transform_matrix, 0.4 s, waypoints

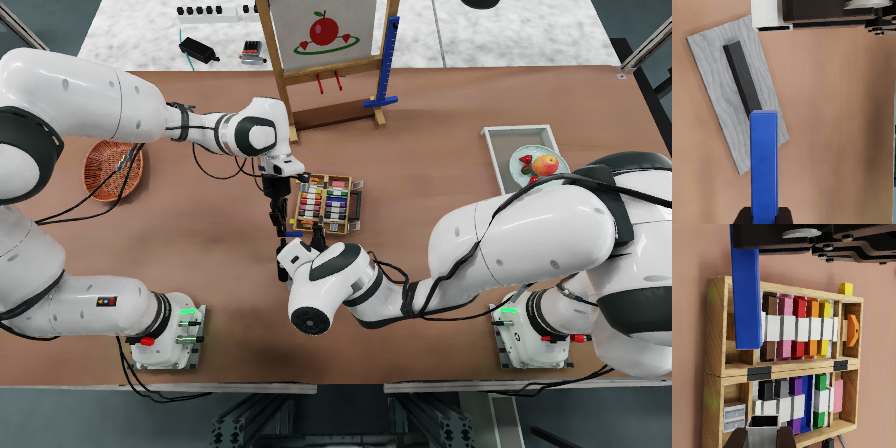R 208 74 151, 70 2 -72, 72 0 70, 17. L 226 186 135, -71 -1 -70, -70 2 71, 12. Camera -58 18 928, 36 1 -93, 0 -100 -1
right matrix: -0.014 0.718 0.696 0.208 1.000 -0.001 0.021 0.074 0.015 0.696 -0.718 0.151; gripper: 0.017
left matrix: -0.008 -0.704 -0.711 0.226 -1.000 0.023 -0.011 0.186 0.024 0.710 -0.703 0.135; gripper: 0.012

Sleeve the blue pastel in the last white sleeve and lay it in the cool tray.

right matrix: -0.009 0.710 0.704 0.209 1.000 0.006 0.007 0.084 0.000 0.704 -0.710 0.141; gripper: 0.000
left matrix: 0.007 -0.709 -0.705 0.225 -1.000 -0.003 -0.007 0.173 0.003 0.705 -0.709 0.132; gripper: 0.000
